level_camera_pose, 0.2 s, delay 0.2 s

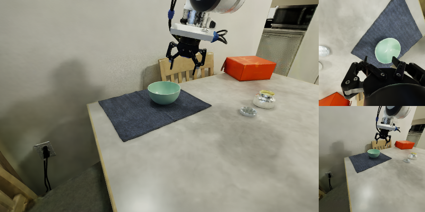R 90 203 614, -16 99 5, -94 -17 29, 88. Camera 360, -1 51 86, 100 1 0
R523551404484599505406483529088

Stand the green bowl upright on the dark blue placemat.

R526547403486599504405485529088
